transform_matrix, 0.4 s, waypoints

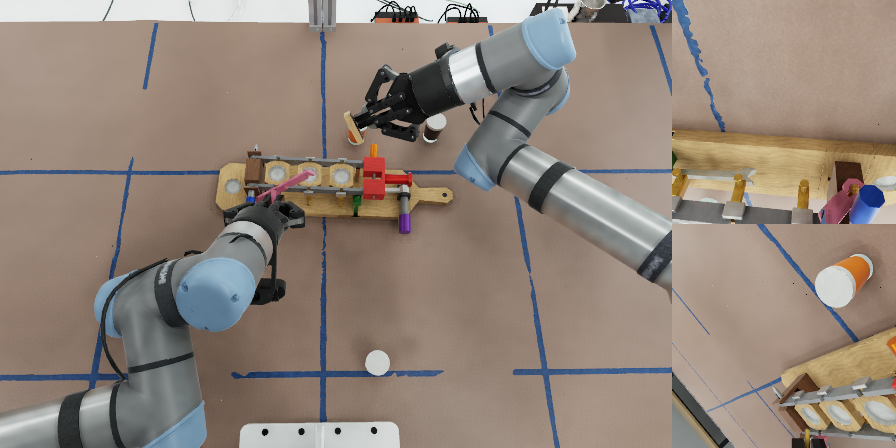R 596 -70 183, -1 79 -61, -64 -47 -61, 7. L 479 80 111, 68 -10 -72, 6 99 -9, 14. Camera 173 -11 813, 35 -2 -94, -2 -100 2
right matrix: 0.769 -0.639 -0.008 0.596 -0.383 -0.471 0.794 -0.070 -0.511 -0.608 -0.607 0.183; gripper: 0.007
left matrix: -0.730 0.058 0.681 0.479 -0.018 0.995 -0.103 0.080 -0.684 -0.087 -0.725 0.111; gripper: 0.014

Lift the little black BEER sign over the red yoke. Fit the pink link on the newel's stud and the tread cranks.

right matrix: 0.772 -0.636 -0.009 0.597 -0.382 -0.475 0.793 -0.070 -0.508 -0.609 -0.609 0.184; gripper: 0.000
left matrix: -0.730 0.057 0.681 0.484 -0.008 0.996 -0.092 0.080 -0.684 -0.073 -0.726 0.111; gripper: 0.000
